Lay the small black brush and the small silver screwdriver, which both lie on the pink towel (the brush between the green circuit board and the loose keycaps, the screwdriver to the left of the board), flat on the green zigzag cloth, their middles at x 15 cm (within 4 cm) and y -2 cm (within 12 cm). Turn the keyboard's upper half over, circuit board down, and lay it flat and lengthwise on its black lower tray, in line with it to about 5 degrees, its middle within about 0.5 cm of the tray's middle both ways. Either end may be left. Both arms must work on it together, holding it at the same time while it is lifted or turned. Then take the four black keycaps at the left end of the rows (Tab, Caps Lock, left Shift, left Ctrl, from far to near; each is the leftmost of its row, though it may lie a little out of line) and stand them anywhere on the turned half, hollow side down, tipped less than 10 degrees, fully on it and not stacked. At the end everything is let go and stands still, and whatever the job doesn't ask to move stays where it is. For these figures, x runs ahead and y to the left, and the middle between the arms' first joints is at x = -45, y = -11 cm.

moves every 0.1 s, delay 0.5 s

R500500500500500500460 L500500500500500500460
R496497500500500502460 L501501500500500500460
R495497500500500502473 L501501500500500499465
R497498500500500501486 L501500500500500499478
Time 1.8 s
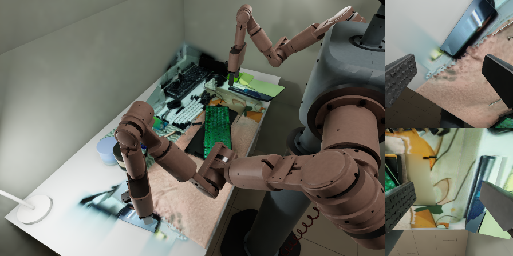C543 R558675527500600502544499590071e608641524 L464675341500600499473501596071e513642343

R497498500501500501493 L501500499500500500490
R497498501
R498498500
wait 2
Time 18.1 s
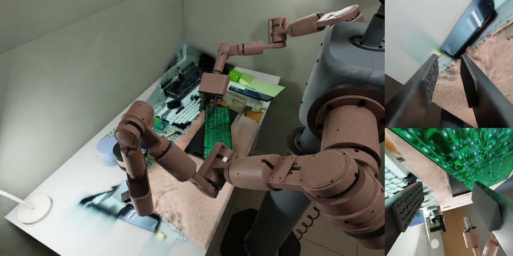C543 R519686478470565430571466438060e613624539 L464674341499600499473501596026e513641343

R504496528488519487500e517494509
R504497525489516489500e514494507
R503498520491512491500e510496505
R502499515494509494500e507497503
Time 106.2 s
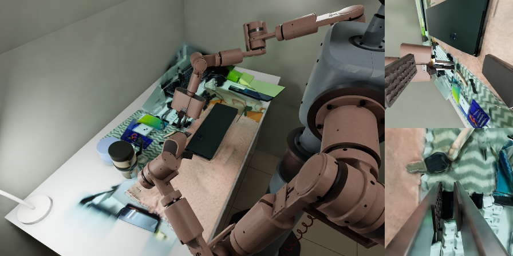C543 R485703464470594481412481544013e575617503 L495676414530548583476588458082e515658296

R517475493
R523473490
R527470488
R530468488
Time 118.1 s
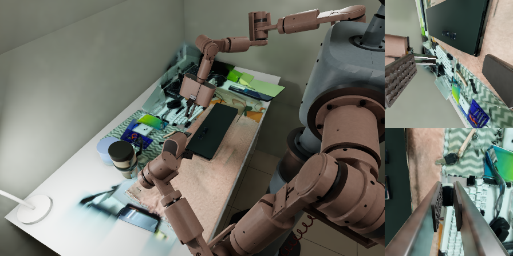C543 R497683465470595486413479545013e579611515 L495676414530548583476588458082e515658296

R516509500e510507510
R532517500501500501500e518513518
R546522499e525516523
R552523496501498500500e527516523
R548519496e524513520
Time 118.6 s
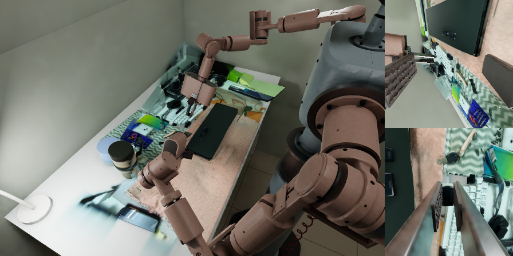C543 R497683466470594487413479545013e581611518 L495676414530548583476588458082e515658296

R533512497499499499500e517509513
R514505499e508504506
R503501500
hold
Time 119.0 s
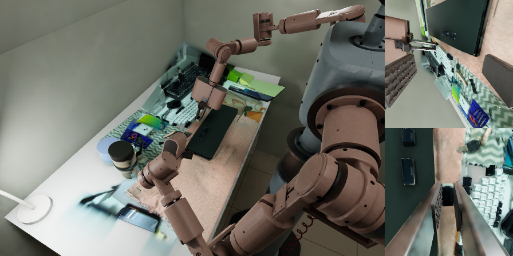C543 R514690465469594488413477545013e588615524 L495676414530548583476588458082e515658296

hold
hold
R500501500500499501490
hold
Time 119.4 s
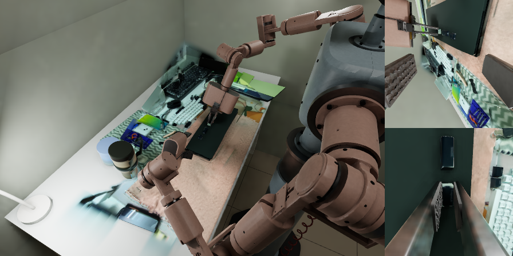C543 R523694464470595487413479544013e593618528 L495676414530548583476588458082e515658296

R500502501
R500503500
R500503500
R500502500
R500502500
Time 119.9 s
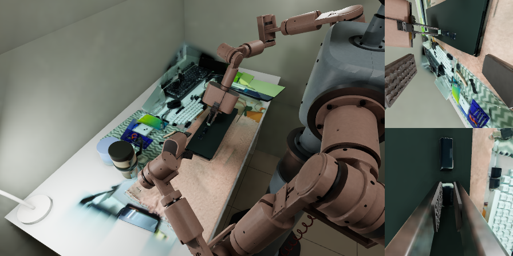C543 R522694464469594487413478544013e593618528 L495676414530548583476588458082e515658296

R500503500
R500503499
R500503500
R500500500
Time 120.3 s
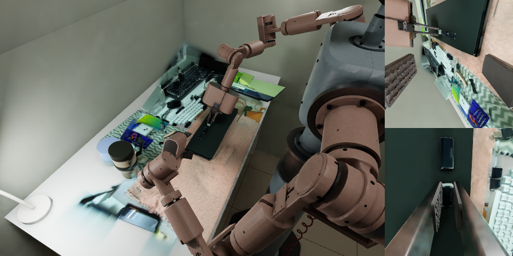C543 R522695464469594486413478544013e593619528 L495676414530548583476588458082e515658296

R500500500
hold
hold
hold
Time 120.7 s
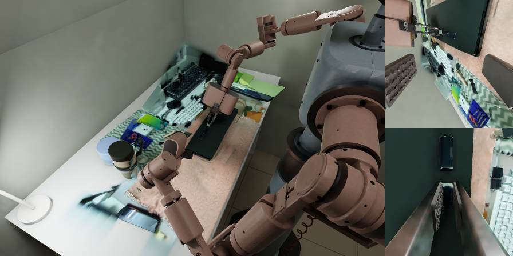C543 R522695464469594486413478544013e594619528 L495676414530548583476588458082e515658296

R500499500
R500499500500500500523
R500500500500500500523
R500500500500500500510
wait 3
R500496500
R500492500
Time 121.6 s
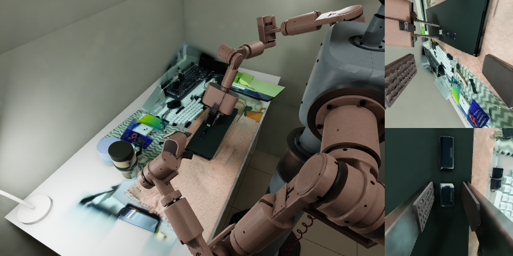C543 R522695464469594486413478544035e594619528 L495676414530548583476588458082e515658296

R499488500
R500486500
R500491500
R499497501
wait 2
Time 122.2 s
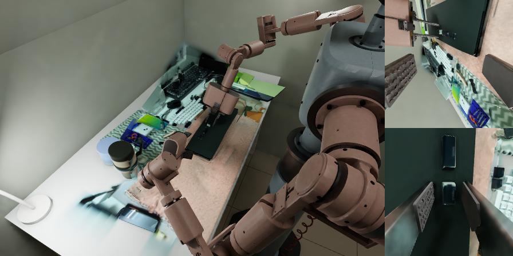C543 R523694464470594487413478543035e593618528 L495676414530548583476588458082e515658296

R497499500e499500499
R487499501e496500496
R473498501499500502500e492501491
R463497502499501503500e489501487
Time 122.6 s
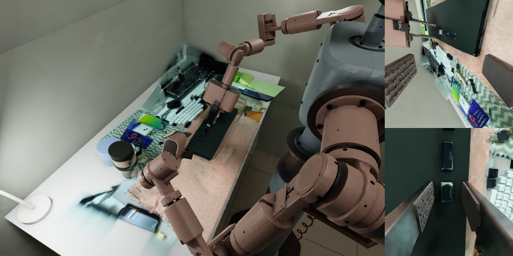C543 R523691464470594487413478543035e592617528 L495676414530548583476588458082e515658296

R455497504499501503500e485501482
R452498504499501503500e483500479
R450500505499501502500e481500476
R453502506499501502500e481499474
R457505504e482499473
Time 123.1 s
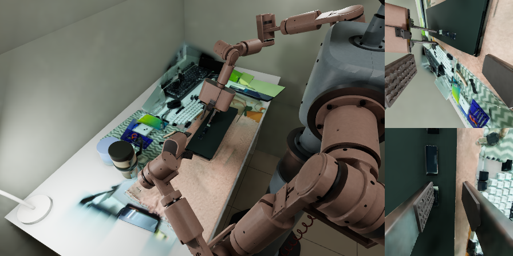C543 R511691465467594486413476544035e589617524 L495676414530548583476588458082e515658296

R464508504498500500500e483498472
R471511503e485498473
R478513502e486497474
R485514500499500498500e488497477
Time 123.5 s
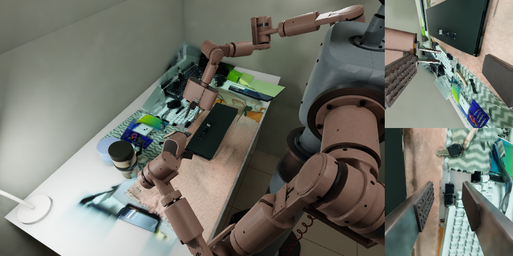C543 R493691468464592485414474544035e583617516 L495676414530548583476588458082e515658296

R491513499e490497479
R495511498499500498500e493498485
R498507498e496498490
R499502498e498499496
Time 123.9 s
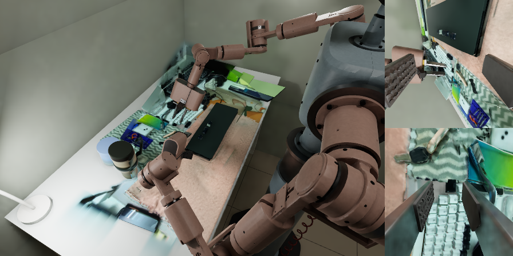C543 R480697471465592484414475544035e576616505 L495676414530548583476588458082e515658296

hold
hold
hold
hold
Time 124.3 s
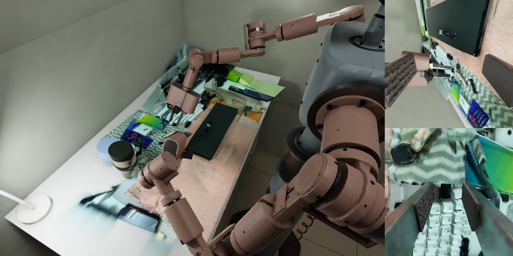C543 R478700470467593483413477544035e574616500 L495676414530548583476588458082e515658296

R500501499500500500495
R501502499500501500495
R501502499500502500495
R500502499500501500495
R500502499501501500495
R501502498501502500495
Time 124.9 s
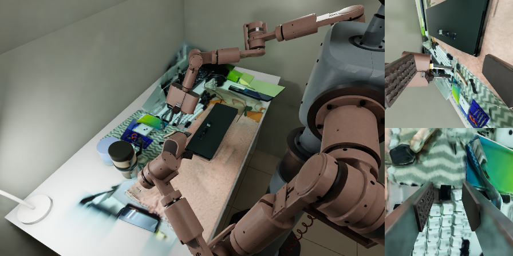C543 R477700470467593483413477544032e573616499 L495676414530548583476588458082e515658296

R501503498
R500502498
R500502499
R500502500
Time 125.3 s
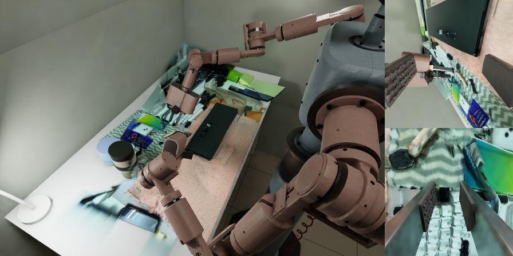C543 R477700470466593484415477547026e573616499 L495676414530548583476588458082e515658296

R500503500
R500503500
R500503500
R500502500
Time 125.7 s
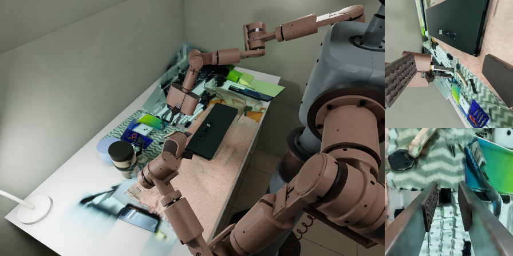C543 R477700469466593485415476547025e573616498 L495676414530548583476588458082e515658296

R500502499
R500502499
R501503500
R501503500
